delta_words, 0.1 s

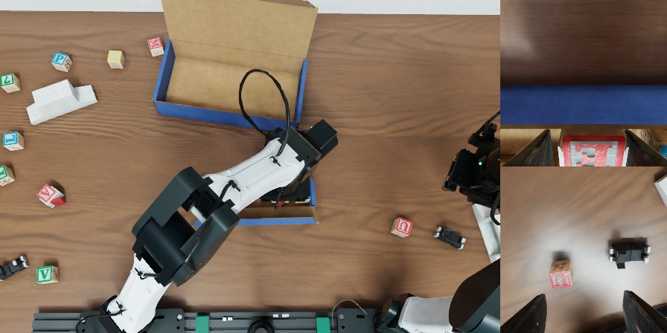R 413 749 208, 0 100 0, 90 0 -44, 49. L 85 875 233, -1 100 -1, 100 1 2, 46. Camera 903, 2 95 32, 100 -2 0

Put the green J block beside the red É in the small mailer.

R right 0 open 1 L right 8 up 37 away 9 tipaway 2 ccw 1 tipright 2 close 1
